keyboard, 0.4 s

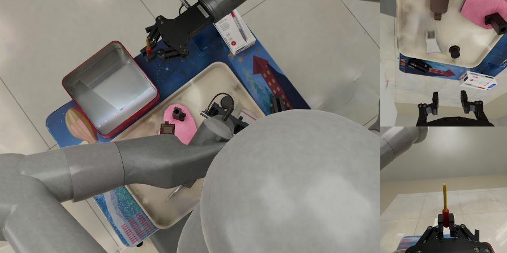R -77 863 280, -79 3 -61, -61 4 80, 9. L 91 1050 193, 23 90 36, -83 -1 56, 38. Camera 1241, 0 99 16, 100 0 0

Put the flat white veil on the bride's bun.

R> x6 L> d8 f46 s11
